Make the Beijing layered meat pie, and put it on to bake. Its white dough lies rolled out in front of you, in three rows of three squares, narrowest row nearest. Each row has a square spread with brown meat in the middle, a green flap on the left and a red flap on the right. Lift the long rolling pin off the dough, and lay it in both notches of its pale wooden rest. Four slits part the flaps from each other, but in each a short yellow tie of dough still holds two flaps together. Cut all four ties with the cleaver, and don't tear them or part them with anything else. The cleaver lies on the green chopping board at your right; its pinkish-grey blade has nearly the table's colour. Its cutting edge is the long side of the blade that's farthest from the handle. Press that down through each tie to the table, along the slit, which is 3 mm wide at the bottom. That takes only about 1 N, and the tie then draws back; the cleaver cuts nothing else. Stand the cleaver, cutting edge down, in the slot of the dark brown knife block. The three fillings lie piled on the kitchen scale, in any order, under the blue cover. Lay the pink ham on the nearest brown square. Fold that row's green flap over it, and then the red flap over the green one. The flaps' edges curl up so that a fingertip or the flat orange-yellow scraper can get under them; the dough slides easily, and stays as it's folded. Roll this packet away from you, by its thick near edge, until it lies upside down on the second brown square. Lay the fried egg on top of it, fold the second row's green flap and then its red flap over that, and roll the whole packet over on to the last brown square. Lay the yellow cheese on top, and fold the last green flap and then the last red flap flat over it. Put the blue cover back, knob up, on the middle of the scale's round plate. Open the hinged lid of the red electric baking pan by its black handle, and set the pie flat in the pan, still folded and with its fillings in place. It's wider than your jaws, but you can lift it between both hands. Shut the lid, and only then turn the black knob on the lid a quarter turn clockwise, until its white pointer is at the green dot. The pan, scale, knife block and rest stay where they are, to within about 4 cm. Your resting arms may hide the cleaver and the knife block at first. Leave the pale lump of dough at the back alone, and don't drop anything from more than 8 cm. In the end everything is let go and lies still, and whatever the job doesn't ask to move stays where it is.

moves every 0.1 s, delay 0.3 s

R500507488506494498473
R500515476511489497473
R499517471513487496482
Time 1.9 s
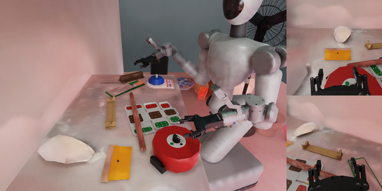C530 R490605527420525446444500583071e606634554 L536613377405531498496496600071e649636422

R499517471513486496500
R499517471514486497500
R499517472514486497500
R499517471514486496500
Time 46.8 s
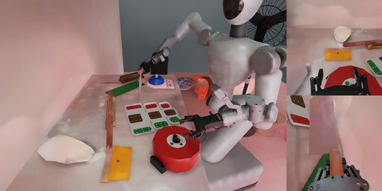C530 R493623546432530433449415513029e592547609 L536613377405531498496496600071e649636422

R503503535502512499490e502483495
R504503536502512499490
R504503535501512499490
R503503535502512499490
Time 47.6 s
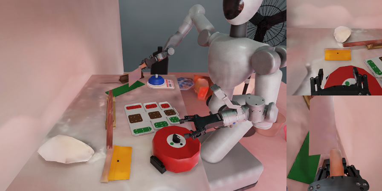C530 R495624575413533462456415528029e595536606 L536613377405531498496496600071e649636422

R503502535502511500490
R504501535502512500490
R503502538502513499490
R503501536501512499490e507500501
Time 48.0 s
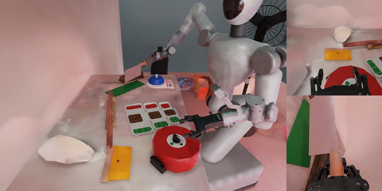C530 R495625589408534478461415535029e597533605 L536613377405531498496496600071e649636422

R502500535501511500490e507502502
R501498533502511500490
R501499529502510500490
R501499523501507500490
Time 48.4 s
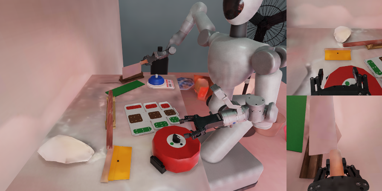C530 R497626603406535495466415540029e598532605 L536613377405531498496496600071e649636422

R501501519501505500490
R501502515501505500490
R501503513501504500490
R500502510501503501490
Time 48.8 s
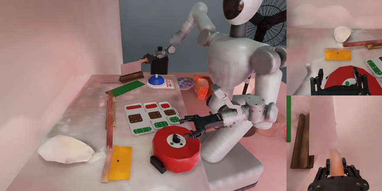C530 R497626614407535508471415543029e599533605 L536613377405531498496496600071e649636422

R500502509
R500502508500502500490
R500501508500502500490
R500501507501502500490
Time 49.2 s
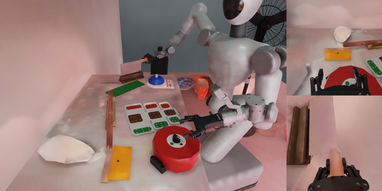C530 R498627618407535513474414544029e599534606 L536613377405531498496496600071e649636422

R500502507501502500490
R500501505
R500500503
R500499502
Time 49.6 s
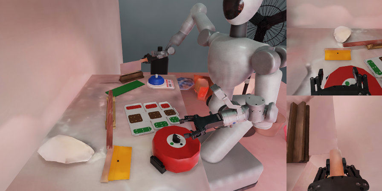C530 R498627621408535516475414545029e598534606 L536613377405531498496496600071e649636422

R500499502
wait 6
R500505501
R501511501
R502518499
R501521499
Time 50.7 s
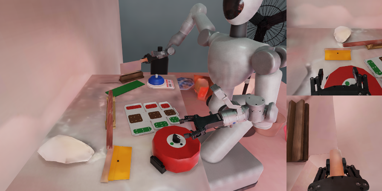C530 R498628622408535517476414545029e598535606 L536613377405531498496496600071e649636422

R501515499
R501512499
R501512500
R501513500
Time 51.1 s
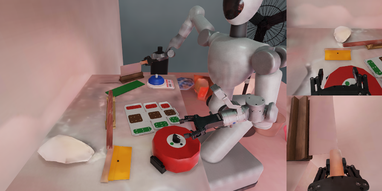C530 R498633622408534517476414544029e596539607 L536613377405531498496496600071e649636422

R501510499
R501507499
R501507500
R501507500
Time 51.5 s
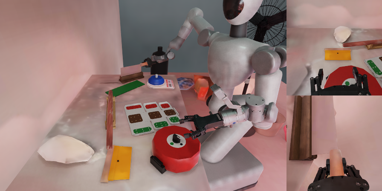C530 R498637622408534517476414545029e594542608 L536613377405531498496496600071e649636422

R501508500
R501508500
R501506500
R501504500500500499522
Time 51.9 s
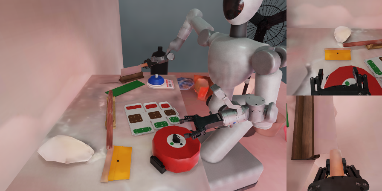C530 R498640622408534517476414545029e593544608 L536613377405531498496496600071e649636422

R501502499500500499522
R501502499500500499519
R501503499
R502504499
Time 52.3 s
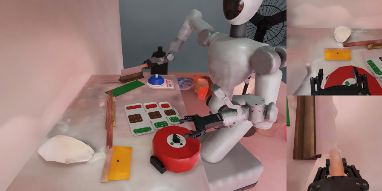C530 R498641622408534517476414544038e593545609 L536613377405531498496496600071e649636422

R502504499
R502504499
R502504499
R502504499
R502503499
R501503499
R501502500
hold
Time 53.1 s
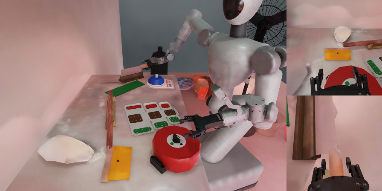C530 R498641622408535517476414544049e593545608 L536613377405531498496496600071e649636422

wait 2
R514495496
R527489493499499500500
R530488493
R521493488495496495500
R513496481490492492500
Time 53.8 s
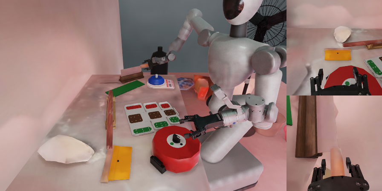C530 R501640621408535516475414545049e594543608 L536613377405531498496496600071e649636422

R507495481488491492500
R504497480488491492500
R502497480488491492500
R502497479488491491500
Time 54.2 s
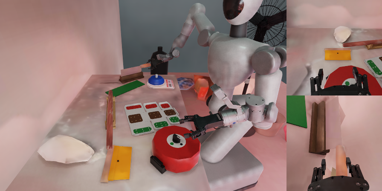C530 R509638615410544505465422551049e597534605 L536613377405531498496496600071e649636422

R502496480488490492500
R502496480488490492500
R503497481490491491500
R503497480490491491500
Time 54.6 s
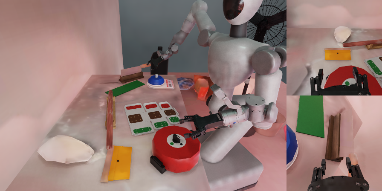C530 R511638605418554483447438559049e598530604 L536613377405531498496496600071e649636422

R505496480492491490500
R506496481494491489500
R508494483497492488500
R509494483499493487500
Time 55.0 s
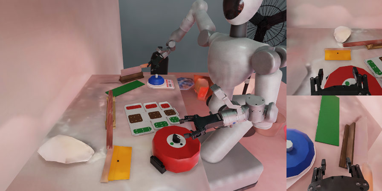C530 R513637596430561463431457559049e598528603 L536613377405531498496496600071e649636422

R511493483501493486500
R513493482503492485500e509493497
R513492484504493486500e514497500
R507489485503494490500
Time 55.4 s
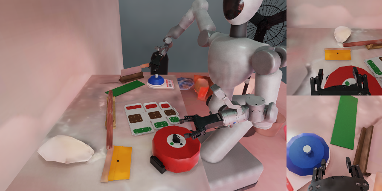C530 R518635589448571453418475552049e598526601 L536613377405531498496496600071e649636422

R506491489503495492500
R503495494502497496500
R502496494501498497500
R504497494501497496500e508507505
